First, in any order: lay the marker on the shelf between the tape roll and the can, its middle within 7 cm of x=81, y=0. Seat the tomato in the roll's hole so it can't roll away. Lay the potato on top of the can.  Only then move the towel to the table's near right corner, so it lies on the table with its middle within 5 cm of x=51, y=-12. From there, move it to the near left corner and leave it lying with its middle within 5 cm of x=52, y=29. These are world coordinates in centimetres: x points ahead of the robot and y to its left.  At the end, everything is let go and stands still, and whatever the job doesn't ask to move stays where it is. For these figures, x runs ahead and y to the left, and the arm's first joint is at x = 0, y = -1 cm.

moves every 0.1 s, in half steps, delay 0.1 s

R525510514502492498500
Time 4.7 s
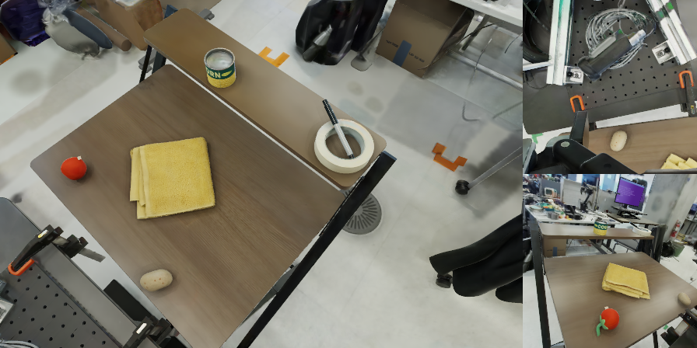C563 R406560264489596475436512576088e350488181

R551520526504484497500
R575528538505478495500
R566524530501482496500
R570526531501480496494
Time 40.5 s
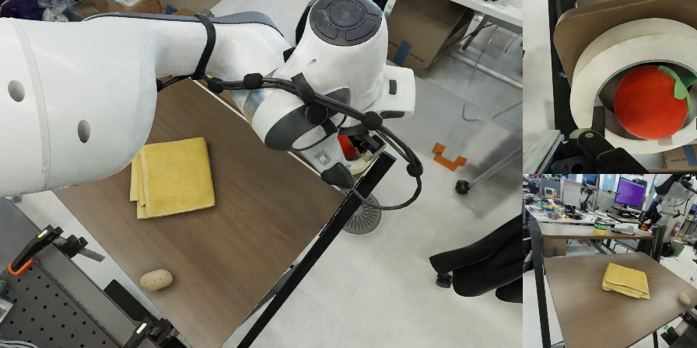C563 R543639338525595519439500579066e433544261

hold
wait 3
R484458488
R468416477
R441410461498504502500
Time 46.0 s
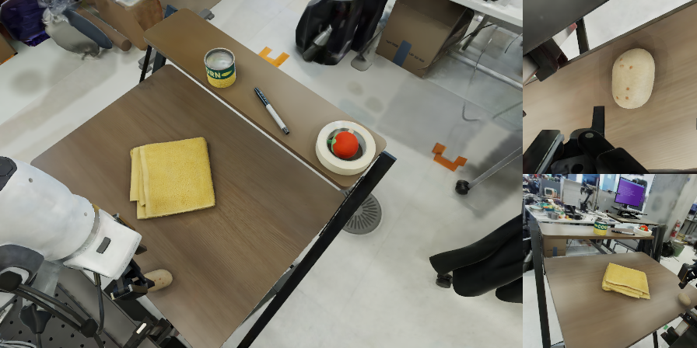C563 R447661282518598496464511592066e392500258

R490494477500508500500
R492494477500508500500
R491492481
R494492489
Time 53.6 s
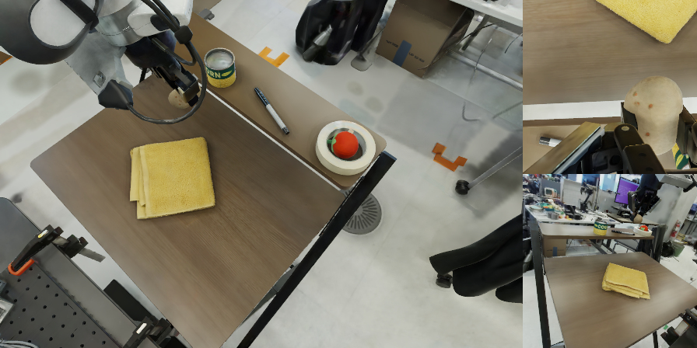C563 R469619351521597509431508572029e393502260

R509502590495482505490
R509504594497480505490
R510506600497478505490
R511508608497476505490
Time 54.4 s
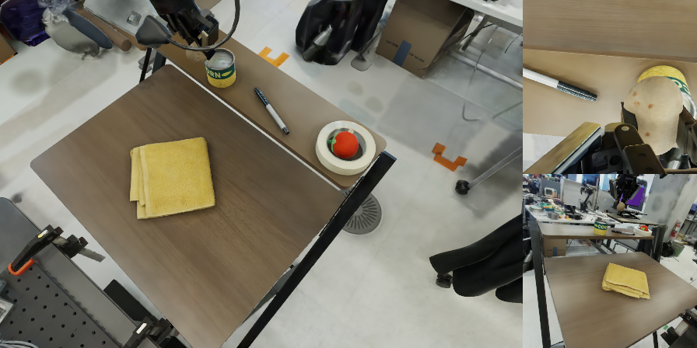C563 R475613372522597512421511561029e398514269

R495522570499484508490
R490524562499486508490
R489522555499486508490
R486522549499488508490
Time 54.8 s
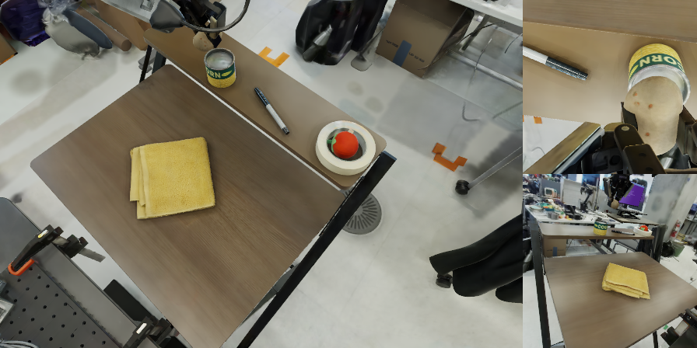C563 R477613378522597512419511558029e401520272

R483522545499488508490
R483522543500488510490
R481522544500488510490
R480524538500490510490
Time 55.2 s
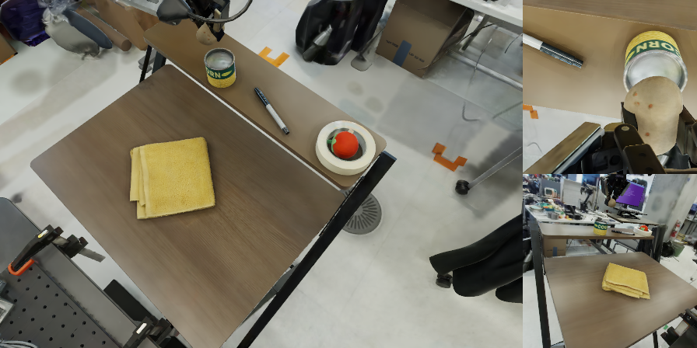C563 R478612382522597513418512556029e402523273

R479524532500492510490
R476526526500492510490
R473524523500492510490
R473524521500492510490
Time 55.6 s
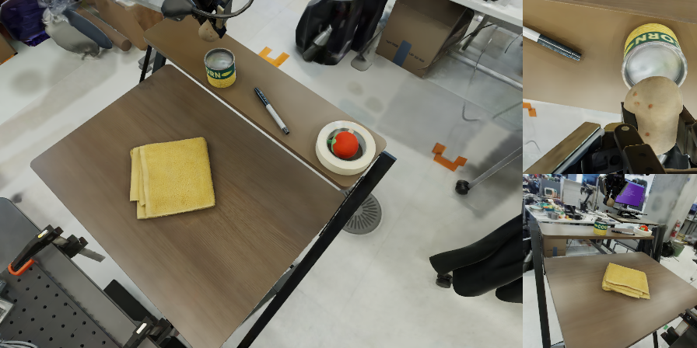C563 R479612384523597513417512555029e403526274

R473524521498492511490
R479520520499494508490
R488512516501496506490
R495504509
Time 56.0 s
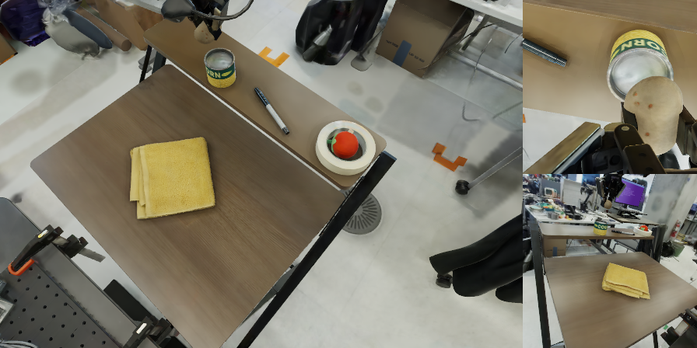C563 R476615385519597513415509553029e404528275

hold
R500496500
R500496498
hold
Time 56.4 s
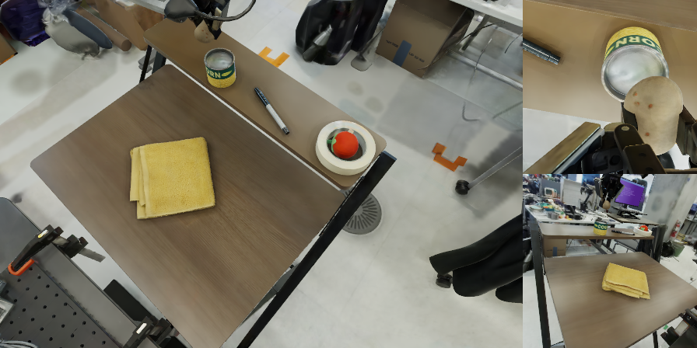C563 R476615386517598513415508552029e404530276

R497500496
R497500496
R497500496
R497500496
R497500496
R497500496
R506522501
R512540502
R519552505
R520544509
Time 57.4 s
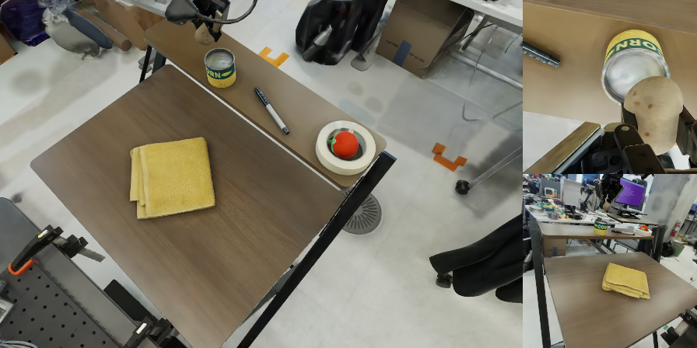C563 R476618386517598512415508552029e405530276

R519538515
R517532519
R516528522506498497490
R514526522505498495490
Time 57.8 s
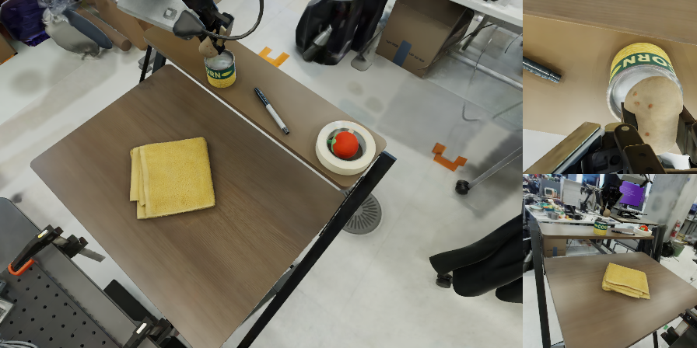C563 R477624385516598511415508552029e406534277

R514524522505498495490
R516522522505498495490
R516514522505500495490
R516514522506500497490
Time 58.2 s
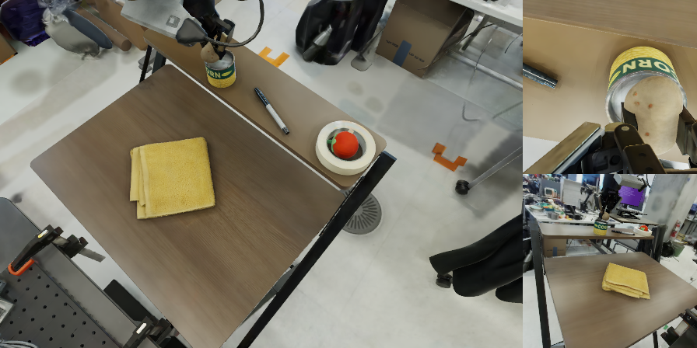C563 R477627385516598510415508552029e406536278

R515514520508500497490
R513512518506500497490
R513508518506500497490
R511504518506500497490
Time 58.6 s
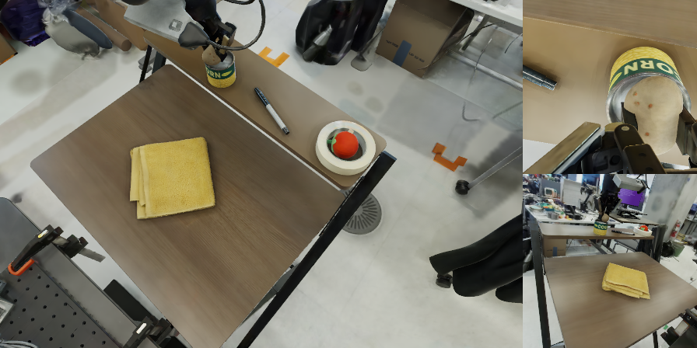C563 R478629385516598510415508552029e407538278

R511502518506500497490
R511504518506500497530
R511504516506500497530
R510504515506500497530
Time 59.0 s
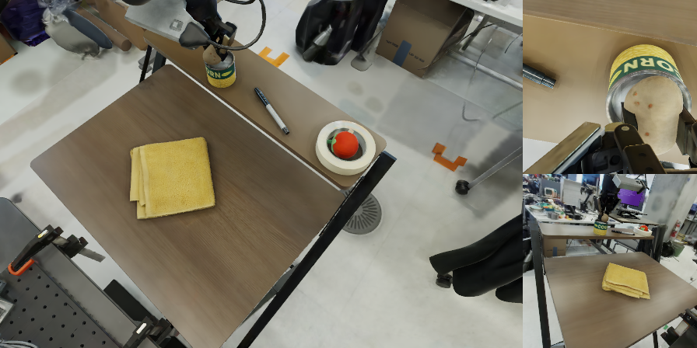C563 R478629386516598511415508552033e407538278

R508504511504500497522
R503502508502500498513
hold
hold
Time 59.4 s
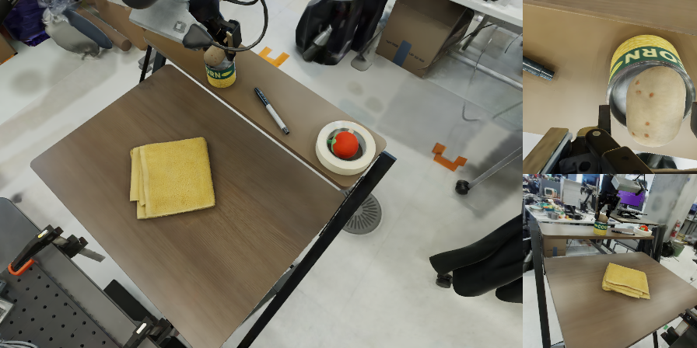C563 R479630388518598513415508552059e407540278

hold
hold
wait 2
R488458488
R478416479
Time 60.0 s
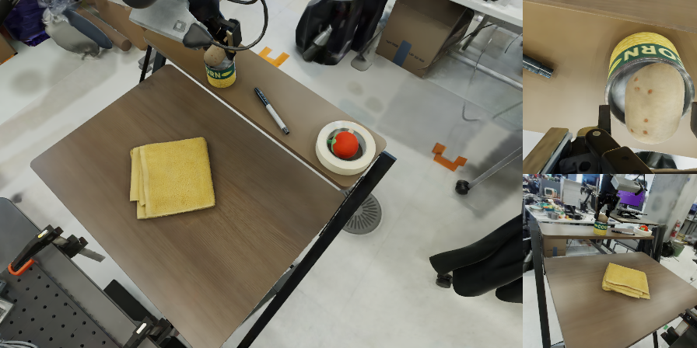C563 R479630388518598513415508552059e407539278

R460408456496502503500
R442416430493502507500
R433438410489504510500
R426472393486504512493
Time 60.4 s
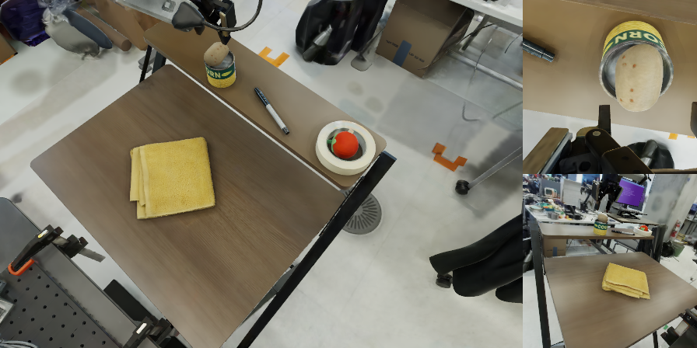C563 R477619388517597515415507552059e405531276

R421496385486504512493
R418510384486504512495
R421526389488504512500
R422536395489504510500
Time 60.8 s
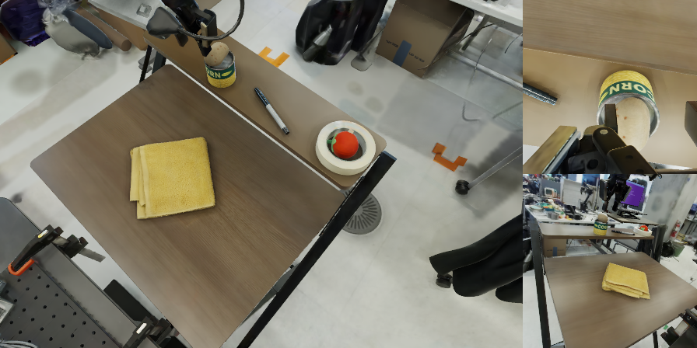C563 R468618377512599509415505553052e401520272

R427542400491504509500
R430550406493504507494
R433554410495504507494
R437556413495504507500
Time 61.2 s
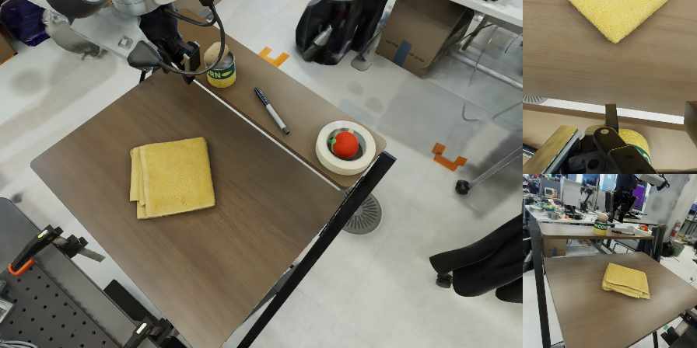C563 R460626366508600505416504554048e399514269

R440558419495504507500
R441560422495504507500
R444560428497504507500
R444562430497502507500
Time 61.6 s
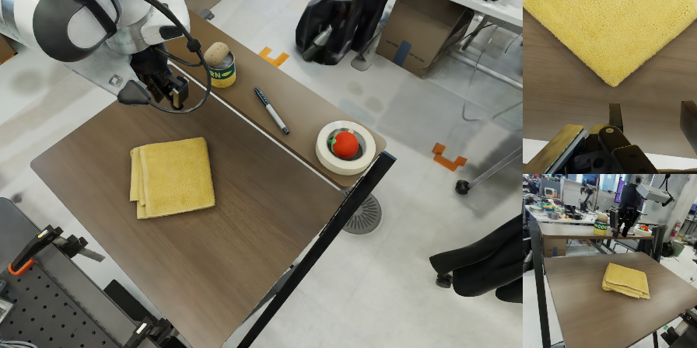C563 R454637358505600503416503555046e398512268

R446564432497502507500
R451560437497502507500
R461544450
R469538456499502504495
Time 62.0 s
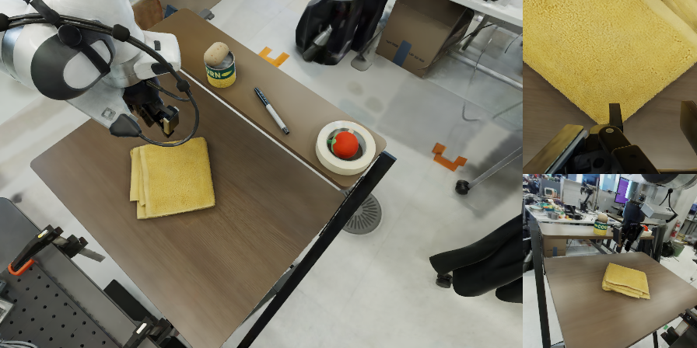C563 R448648350503600501417502555046e397512268

R474534464499502504495
R474532466
R477530469
R479526471
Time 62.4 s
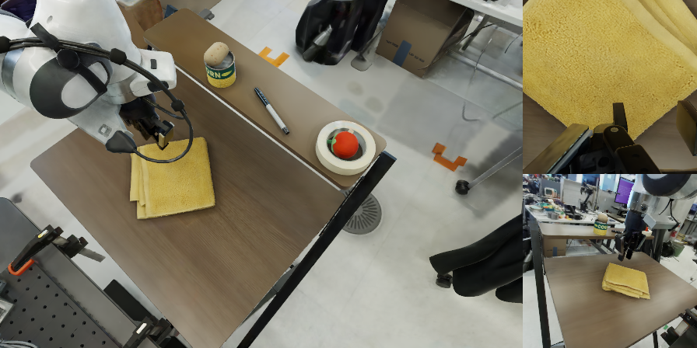C563 R445653347502600500417501556041e397513268

R482522475
R484518476
R484516476
R484516476499502504500
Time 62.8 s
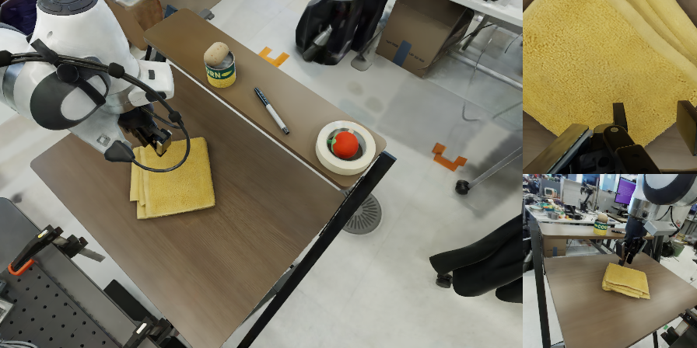C563 R443657345502600500417501556041e397514269

R484514476
R487510480
R491506483
R492502485
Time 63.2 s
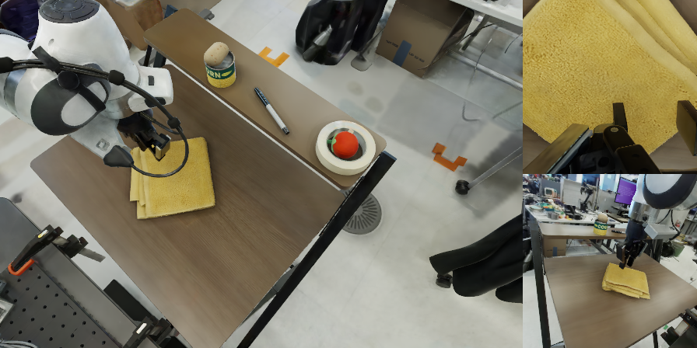C563 R442658343501600499417501556041e398514269

R492500487
R492500487
R492500487
R492500487
R494496489
R497494492
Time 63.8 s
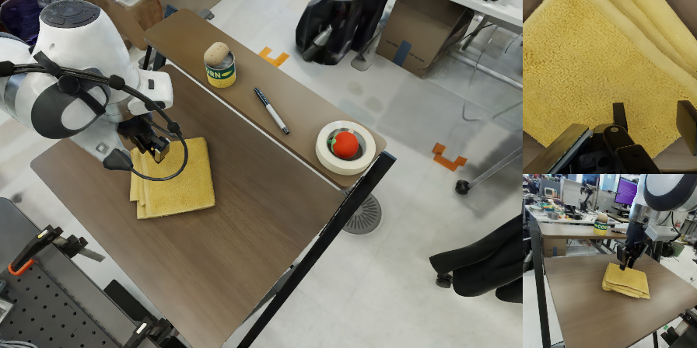C563 R442660342500600499418501557041e398514269

R497492496
R498490498
R498492498
R498494498
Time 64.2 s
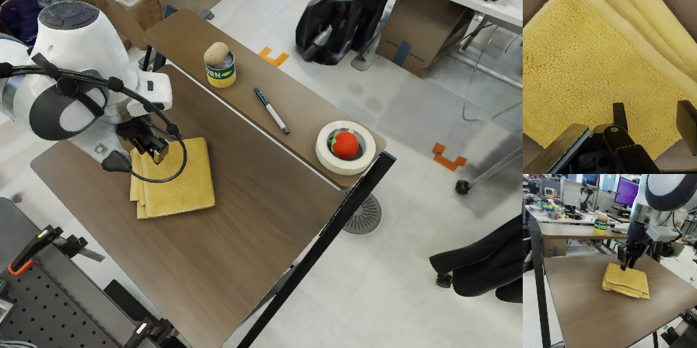C563 R441659342500600499418500557041e398514269

hold
hold
hold
hold
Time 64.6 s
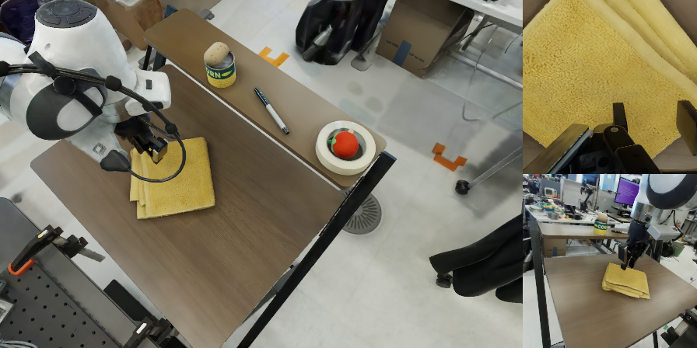C563 R441658342500600500417500556041e398513268

hold
R501528504
R499548508
R500564512
R502558514
R507558519
R511552520
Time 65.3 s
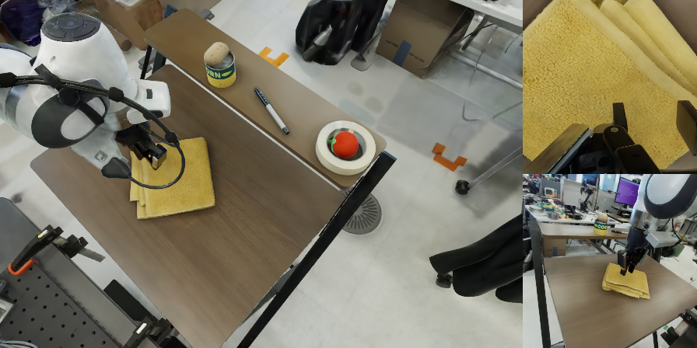C563 R439664340499600499417500556041e398516270

R512548522
R514544522
R511540520
R511538520
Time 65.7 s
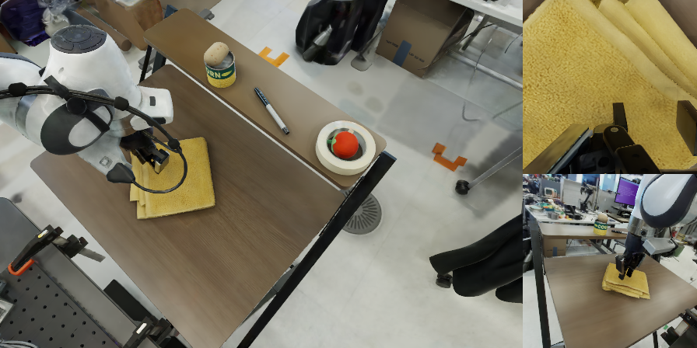C563 R439669341499600498417500556041e399519272

R511534520
R511532520
R511532518
R509528519
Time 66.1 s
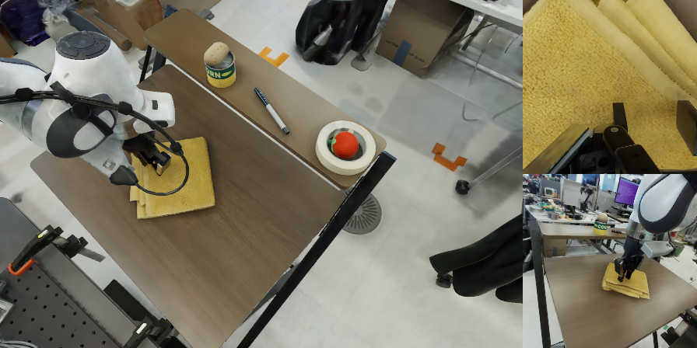C563 R439671341499600498417500556041e400521273

R509524519
R509522519504500497460
R509520519504500497460
R509518517502500498463
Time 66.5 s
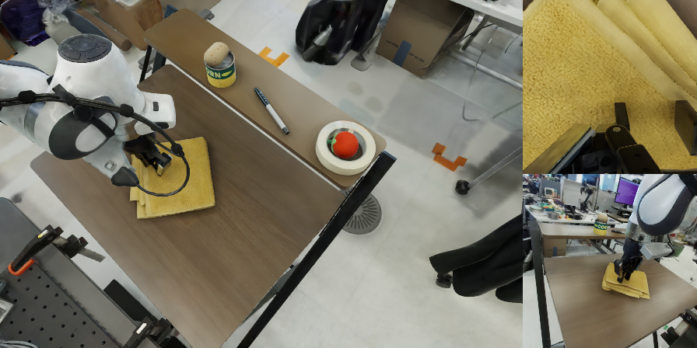C563 R440672341499600499417500556033e400522274

R508518513502500500472
R508514509500500500482
R505512503500500500491
R502510500500500500491
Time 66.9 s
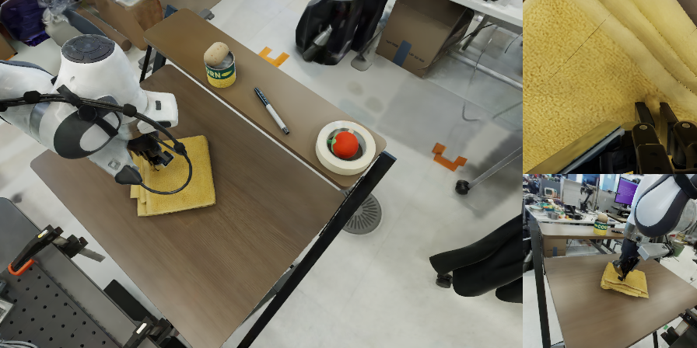C563 R441673343500600500417500556010e401524274

R500510498498500500491
R497508496
R497508496
R497508494
